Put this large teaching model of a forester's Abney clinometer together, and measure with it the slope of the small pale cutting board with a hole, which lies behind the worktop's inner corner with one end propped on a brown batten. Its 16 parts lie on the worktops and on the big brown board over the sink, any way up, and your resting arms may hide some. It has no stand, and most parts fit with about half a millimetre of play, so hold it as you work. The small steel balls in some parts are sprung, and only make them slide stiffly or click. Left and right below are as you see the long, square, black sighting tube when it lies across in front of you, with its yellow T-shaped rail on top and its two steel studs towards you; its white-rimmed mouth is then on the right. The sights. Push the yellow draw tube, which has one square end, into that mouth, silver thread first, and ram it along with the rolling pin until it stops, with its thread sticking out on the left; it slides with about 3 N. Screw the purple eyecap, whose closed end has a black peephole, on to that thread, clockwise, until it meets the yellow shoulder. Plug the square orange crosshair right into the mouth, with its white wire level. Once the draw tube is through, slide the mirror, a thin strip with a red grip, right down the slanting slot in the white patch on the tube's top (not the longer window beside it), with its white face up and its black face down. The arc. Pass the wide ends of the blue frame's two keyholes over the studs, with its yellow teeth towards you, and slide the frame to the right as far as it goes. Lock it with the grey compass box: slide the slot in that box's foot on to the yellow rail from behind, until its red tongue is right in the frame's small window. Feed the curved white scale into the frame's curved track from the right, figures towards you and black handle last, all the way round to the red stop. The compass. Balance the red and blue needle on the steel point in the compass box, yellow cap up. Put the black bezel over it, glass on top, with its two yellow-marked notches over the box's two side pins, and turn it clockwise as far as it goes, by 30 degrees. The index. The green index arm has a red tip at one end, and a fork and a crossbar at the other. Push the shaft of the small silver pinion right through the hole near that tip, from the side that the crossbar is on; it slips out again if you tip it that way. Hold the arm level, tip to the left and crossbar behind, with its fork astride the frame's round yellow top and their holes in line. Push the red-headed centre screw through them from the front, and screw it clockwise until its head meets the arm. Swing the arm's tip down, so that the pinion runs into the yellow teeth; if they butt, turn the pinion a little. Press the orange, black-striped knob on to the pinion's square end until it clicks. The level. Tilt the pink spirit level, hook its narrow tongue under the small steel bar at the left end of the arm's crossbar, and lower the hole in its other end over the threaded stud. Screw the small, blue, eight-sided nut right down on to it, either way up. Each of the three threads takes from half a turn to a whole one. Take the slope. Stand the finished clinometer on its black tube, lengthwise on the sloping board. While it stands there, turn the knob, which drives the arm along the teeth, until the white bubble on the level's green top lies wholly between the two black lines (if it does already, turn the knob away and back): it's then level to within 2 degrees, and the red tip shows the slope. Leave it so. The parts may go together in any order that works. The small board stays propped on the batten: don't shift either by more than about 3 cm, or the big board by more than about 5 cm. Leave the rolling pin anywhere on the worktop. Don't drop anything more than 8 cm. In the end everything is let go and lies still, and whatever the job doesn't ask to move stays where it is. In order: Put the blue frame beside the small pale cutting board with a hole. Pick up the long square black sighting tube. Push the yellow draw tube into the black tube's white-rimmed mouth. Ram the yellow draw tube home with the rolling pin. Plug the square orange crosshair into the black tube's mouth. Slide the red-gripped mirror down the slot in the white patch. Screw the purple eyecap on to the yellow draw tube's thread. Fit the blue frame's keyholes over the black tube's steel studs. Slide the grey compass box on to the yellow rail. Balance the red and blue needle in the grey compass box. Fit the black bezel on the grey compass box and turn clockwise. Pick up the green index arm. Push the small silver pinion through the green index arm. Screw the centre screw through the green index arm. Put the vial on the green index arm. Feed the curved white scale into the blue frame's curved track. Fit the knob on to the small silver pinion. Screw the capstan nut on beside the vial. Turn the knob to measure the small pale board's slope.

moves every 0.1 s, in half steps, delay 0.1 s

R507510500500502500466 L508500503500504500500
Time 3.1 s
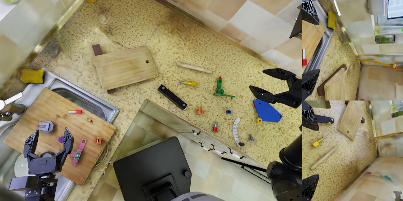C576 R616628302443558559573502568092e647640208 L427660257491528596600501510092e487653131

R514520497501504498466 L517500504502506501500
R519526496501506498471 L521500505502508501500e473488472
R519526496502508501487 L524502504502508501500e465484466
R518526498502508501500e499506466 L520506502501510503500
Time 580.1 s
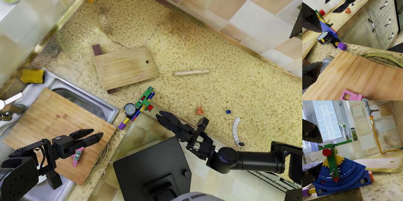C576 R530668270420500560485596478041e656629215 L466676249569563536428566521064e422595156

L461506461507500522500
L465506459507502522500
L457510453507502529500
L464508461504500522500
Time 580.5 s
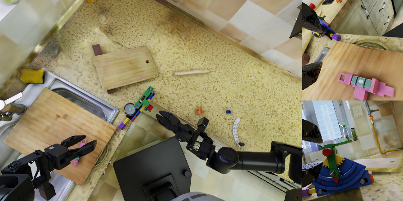C576 R530668270420500560485596478041e656629215 L458678241557573539418551525064e421591146

L468506458504502522500
L458510452507502529500
L467508460505500521500
L471506458505500521500
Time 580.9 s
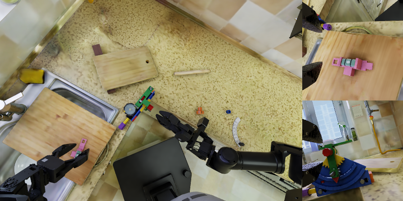C576 R530668270420500560485596478041e656629215 L450680233543580541410534528064e422585135

L465506456506502526500
L470506460504500522500
L478504468503500517500
L479504471503500517500
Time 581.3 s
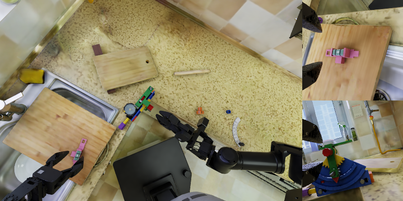C576 R530668270420500560485596478041e656629215 L444681226530585544406517530064e425581126

L476504471503500517500
L484504477504500512500
L486502481502500508500
L494502488
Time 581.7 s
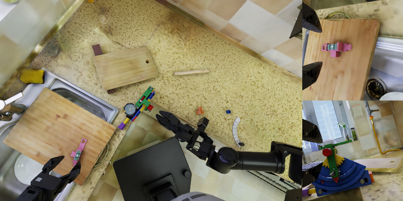C576 R530668270420500560485596478041e656629215 L440681222522586546405508530064e426578122

L494500491501500506500
L491502489502500508500
L489502485502500508500
L490502486500500507500e505482493
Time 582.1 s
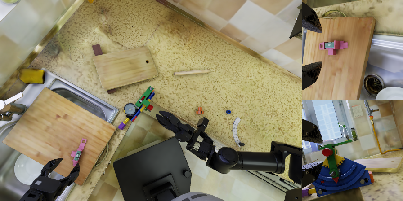C576 R530668270420500560485596478041e656629215 L438682220518587547405504530064e427577121

L491502489501500506500e503484495
L496500495
L497500498
hold
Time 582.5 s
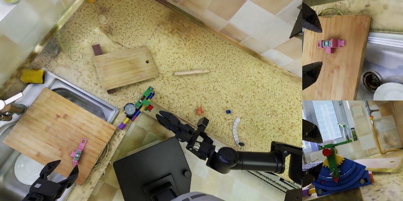C576 R530668270420500560485596478041e656629215 L437682218516587547405501530064e428575120

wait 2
L502514508501498503493
L505530518501498503493
L512536521500500500494
L509532518
